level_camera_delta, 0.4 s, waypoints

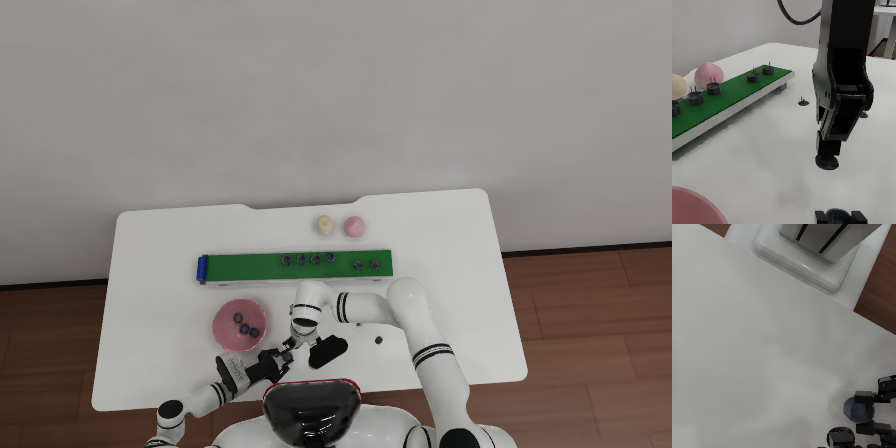R -113 1208 180, -15 99 -7, -82 -16 -55, 1. L -151 1252 147, 71 53 47, 56 -1 -83, 24. Camera 1296, -1 92 40, 100 1 0

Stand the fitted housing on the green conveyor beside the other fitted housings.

R489504494500500500499 L498484499501501501493
